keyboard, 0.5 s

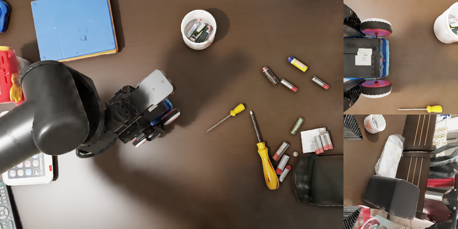R 297 574 108, -28 58 77, 94 -1 35, 105. L -118 781 23, 17 97 15, 61 1 -79, 76. Camera 857, -8 100 2, 100 8 0

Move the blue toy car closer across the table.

R> a41 f4 w19 k4 q7 j7 L> d64 f23 w4 q19 x41
